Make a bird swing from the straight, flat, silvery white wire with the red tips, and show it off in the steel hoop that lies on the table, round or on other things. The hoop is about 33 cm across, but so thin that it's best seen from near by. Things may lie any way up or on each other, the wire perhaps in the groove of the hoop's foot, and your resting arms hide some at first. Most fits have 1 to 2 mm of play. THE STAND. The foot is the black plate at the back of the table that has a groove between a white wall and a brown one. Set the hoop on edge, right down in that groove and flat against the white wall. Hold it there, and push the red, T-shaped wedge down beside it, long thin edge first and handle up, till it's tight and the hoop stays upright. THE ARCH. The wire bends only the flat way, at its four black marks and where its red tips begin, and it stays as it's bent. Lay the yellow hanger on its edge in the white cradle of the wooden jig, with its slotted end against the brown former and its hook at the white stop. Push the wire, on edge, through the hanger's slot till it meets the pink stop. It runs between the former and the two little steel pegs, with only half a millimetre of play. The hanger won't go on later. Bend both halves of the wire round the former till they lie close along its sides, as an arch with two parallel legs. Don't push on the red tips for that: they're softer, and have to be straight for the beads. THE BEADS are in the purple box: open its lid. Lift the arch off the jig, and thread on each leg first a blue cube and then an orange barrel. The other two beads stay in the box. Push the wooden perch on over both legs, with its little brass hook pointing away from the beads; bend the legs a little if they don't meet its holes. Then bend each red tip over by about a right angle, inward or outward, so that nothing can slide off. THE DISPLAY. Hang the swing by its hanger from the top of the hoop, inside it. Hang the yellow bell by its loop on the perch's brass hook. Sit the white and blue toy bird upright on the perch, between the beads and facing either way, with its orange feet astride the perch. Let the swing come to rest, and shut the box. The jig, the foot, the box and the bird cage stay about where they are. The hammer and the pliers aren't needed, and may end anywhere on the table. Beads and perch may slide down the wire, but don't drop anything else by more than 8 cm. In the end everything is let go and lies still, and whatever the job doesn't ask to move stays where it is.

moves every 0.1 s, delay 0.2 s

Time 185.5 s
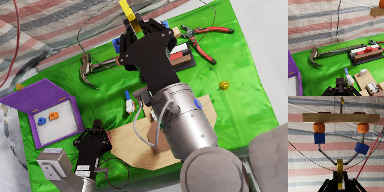C575 R471583296458520588410500457011e565529261 L437632260509543590600496492000e419572128

L517445527508522499500
L516446528507523499500
L516445528507522499500
L515445528508522500500
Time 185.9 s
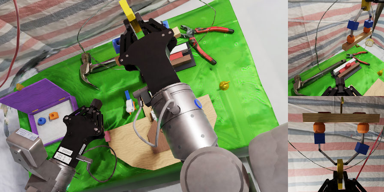C575 R471583296458520588410500457011e565529261 L445614269536535587593495464000e407571134

L515450526508520500500
L514457525506517499500
L517475524504511499500
L518489524503506500500
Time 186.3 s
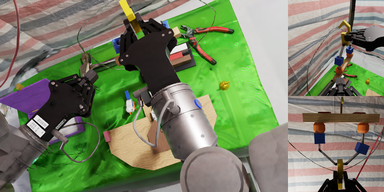C575 R471583296458520588410500457011e565529261 L451594279561526575578499437000e398570148

L520501518501503500500
L516503516
L510503509
L504501503
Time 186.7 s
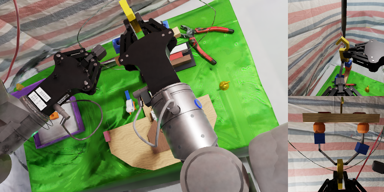C575 R471583296458520588410500457011e565529261 L458590288567524571573501431000e399572159

hold
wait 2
L503502503
L507504507
L506504506499501500500
